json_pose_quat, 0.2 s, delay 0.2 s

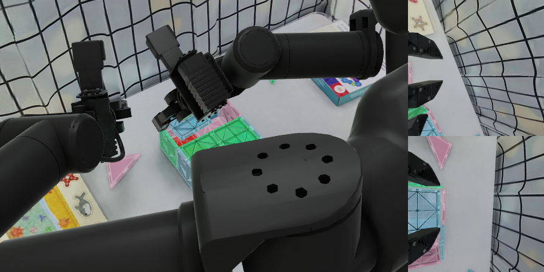R 499 28 99, 51 -9 -85, 0 -99 11, 74. L 542 168 160, 69 -32 -64, -42 -91 0, 40. Camera -108 381 872, 53 -36 -77, -56 -83 0
{"right": {"position": [0.499, 0.028, 0.099], "rotation": [0.052, 0.962, 0.015, 0.266], "gripper": 0.074}, "left": {"position": [0.542, 0.168, 0.160], "rotation": [0.090, 0.885, -0.197, 0.413], "gripper": 0.040}}

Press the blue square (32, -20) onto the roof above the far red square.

{"right": {"position": [0.502, 0.027, 0.090], "rotation": [0.049, 0.963, 0.015, 0.265], "gripper": 0.063}, "left": {"rotation": [0.090, 0.885, -0.198, 0.412]}}
